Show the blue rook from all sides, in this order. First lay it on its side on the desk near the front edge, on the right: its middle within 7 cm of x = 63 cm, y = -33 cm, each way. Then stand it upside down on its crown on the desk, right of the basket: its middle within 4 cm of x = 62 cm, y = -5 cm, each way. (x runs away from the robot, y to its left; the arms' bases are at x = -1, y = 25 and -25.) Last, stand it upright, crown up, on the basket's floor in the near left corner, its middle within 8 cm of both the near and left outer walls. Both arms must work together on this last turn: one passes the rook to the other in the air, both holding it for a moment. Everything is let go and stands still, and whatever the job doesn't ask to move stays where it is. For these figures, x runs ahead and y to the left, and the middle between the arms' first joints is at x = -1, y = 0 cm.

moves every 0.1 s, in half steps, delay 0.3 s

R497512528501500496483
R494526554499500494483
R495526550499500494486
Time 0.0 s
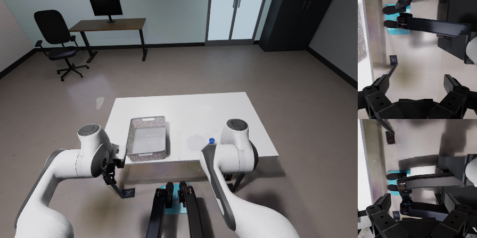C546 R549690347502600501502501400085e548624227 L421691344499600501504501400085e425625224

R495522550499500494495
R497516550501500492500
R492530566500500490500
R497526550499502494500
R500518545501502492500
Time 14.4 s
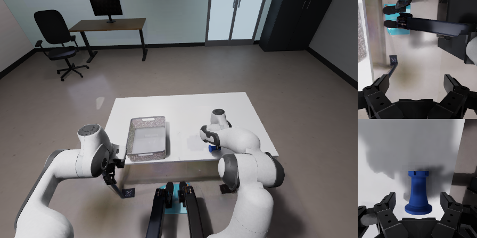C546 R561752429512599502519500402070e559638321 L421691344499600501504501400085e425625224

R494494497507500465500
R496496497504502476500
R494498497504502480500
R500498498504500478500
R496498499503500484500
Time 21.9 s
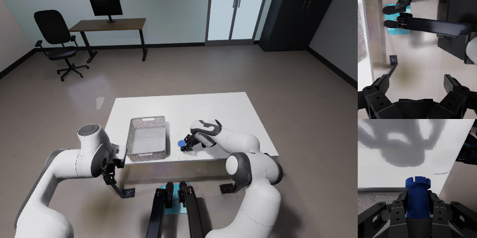C546 R499754424430571499503501400029e568647327 L421691344499600501504501400085e425625224

R489518502499500506490
R491522502
R495518503501502504490
R496514501501502504490
R494514499
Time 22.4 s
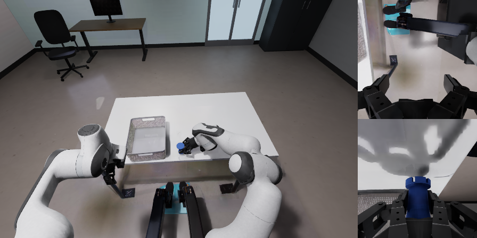C546 R496759423423564498502500400029e572653330 L421691344499600501504501400085e425625224

R496516501499500504490
R497510504
R500506502
R500506500
R500506500
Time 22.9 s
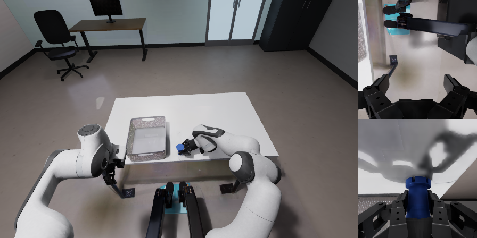C546 R495762423422562499501500400029e573656332 L421691344499600501504501400085e425625224

R500506500
R500506500
R500506500
R500506500
R500506500
R500506500
R500506500
R500506500
R500506500
R500506500
R500504500500500500540
R500500500500500500540
R500500500500500500540
R500498500500500500540
R500498500500500500535
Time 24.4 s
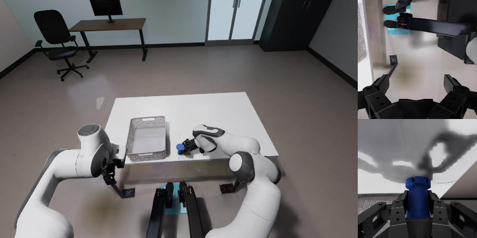C546 R495763424421561499501500400033e573656332 L421691344499600501504501400085e425625224

R500496500500500500526
R506482501500500490519
R514470501499500482510
R514462499500500467500
R511466496501500462500
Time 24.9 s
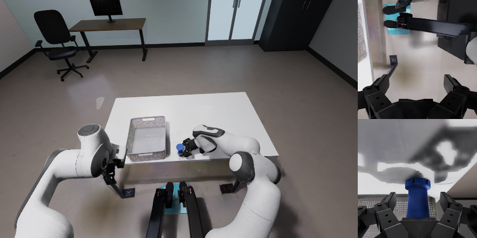C546 R495763424422562499501500400074e572655331 L421691344499600501504501400085e425625224

R509472498500500459500
R507472497500500459500
R508474500500500459500
R506472499500500459500
R502472500500500459500
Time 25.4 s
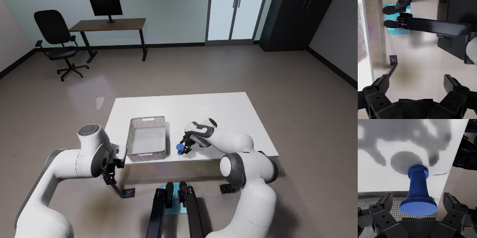C546 R498753424443582500502501400079e560643325 L421691344499600501504501400085e425625224

R502474500500502459500
R500474502500502459500
R498474502500500459500
R496476501501500464500
R496482501500502469500
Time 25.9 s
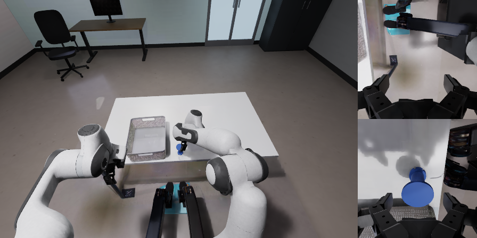C546 R498746424476597500502500400079e547637320 L421691344499600501504501400085e425625224

R500492502499502484500
R503496505
R507502503
R504502501
hold
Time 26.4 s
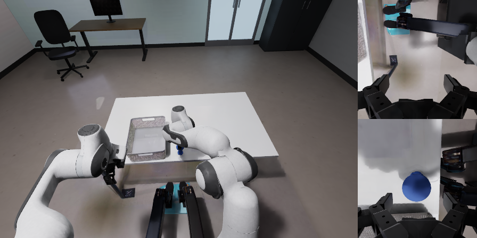C546 R497741423500600500502500400079e539636319 L421691344499600501504501400085e425625224

hold
hold
hold
R500518500
R500532500
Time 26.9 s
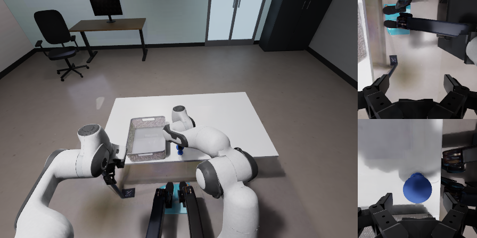C546 R497741424500600500502500400079e539637320 L421691344499600501504501400085e425625224

R500538500
R502524502
R500514502
R500514500
R500518500
R502516502
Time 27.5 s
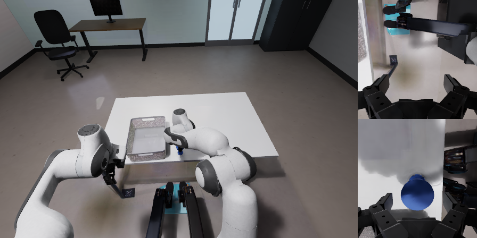C546 R497748424499600499502499400079e539639322 L421691344499600501504501400085e425625224

R502512502
R502514502
R500510500
R500504500
hold
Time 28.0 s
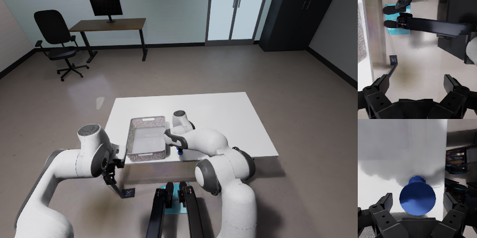C546 R497751424499600499502499400079e539640323 L421691344499600501504501400085e425625224

hold
hold
hold
hold
hold
R500500500500500500460 L509504528499500494481
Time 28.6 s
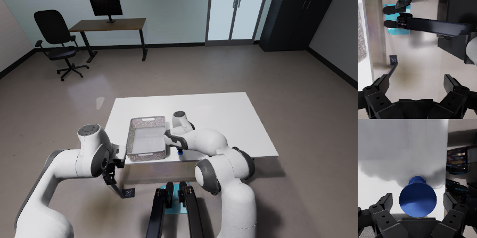C546 R497752424500600500502500400079e538640323 L421691344499600501504501400085e425624225

R500500500500500500460 L518506558500500488481
R500500500500500500460 L513506551500500490485
R500500500500500500460 L512506547500500490494
R500500500500500500460 L519500550501502486500
R500500500500500500460 L522506569501502484500
R500500500500500500460 L522512575499500484500
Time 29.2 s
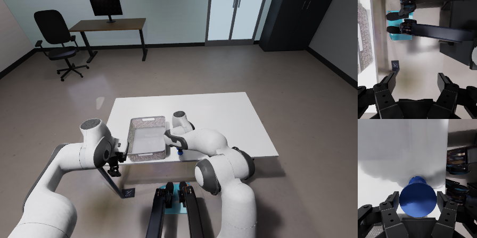C546 R497752424500600500502500400056e538640323 L423692353505600501505500400066e424620234

R500500500500500500460 L524508570501500482500
L522504565499502482500
R500486500501500504490 L524508568499502482500
R500472500500500508490 L528510570499500482500
R500462498500500512490 L526508568501500482500
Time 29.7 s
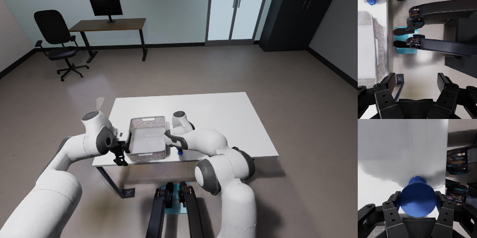C546 R497752424500600500502500400053e539640323 L429694369520598502504501400066e422616249

R500464498498500520490 L526508566501502482500
R496470497499498526490 L528510566500502480500
R498470500499498526490 L528512566500500480500
R498470498499500526490 L529512564500500478500
R492468499499500526490 L533512563500502478500
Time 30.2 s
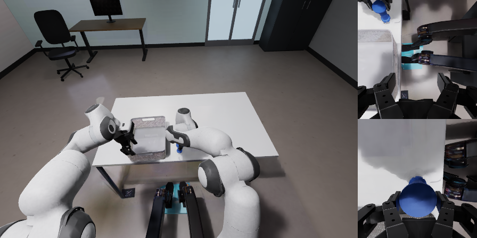C546 R497745424489599500501500400053e542637320 L436697386536593502504500400066e422615267

R498470500499500526490 L533512561500502478500
R498470500499500526490 L535514564500502476500
R496470499501498529490 L537514562501502474500
R498470500501498527490 L534514555500500476500
R498470500499500528490 L537516554500500476500
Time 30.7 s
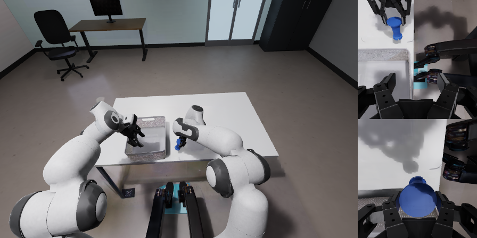C546 R497737424467594500501500400053e548634318 L444700403553585502503500400066e422618285

R496468499498500530490 L543514551501502472500
R498474500499498526490 L535514541500502476500
R500476502501498527490 L537518540500502476500
R495472503500500533490 L546516539502500470500
R497478504501500525490 L533514531500500478500
